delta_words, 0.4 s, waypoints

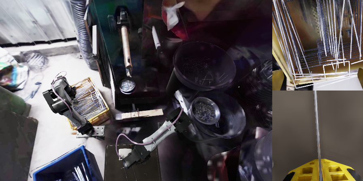R -37 932 24, -30 96 -1, -6 0 100, 3. L -515 958 444, 2 100 -1, -34 2 94, 94. Camera 1355, -1 88 48, 100 1 0

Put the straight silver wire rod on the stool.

R left 1 near 3 ccw 1 open 27 L right 0 tipaway 0 open 1
